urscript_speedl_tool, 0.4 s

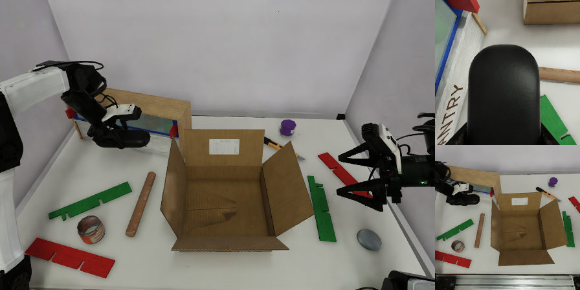R 266 404 365, -85 42 31, -35 -1 -94, 95. L -271 525 604, 50 86 6, 2 6 -100, 60. Camera 678, 1 67 74, 100 -2 0

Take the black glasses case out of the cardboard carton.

speedl(in_tool([0.000, 0.000, 0.000, 0.00, 0.00, 0.00]), a=5) # right
rq_move(0) # right
speedl(in_tool([-0.104, -0.030, 0.084, 0.00, -0.03, -0.19]), a=5) # left
rq_move(127) # left
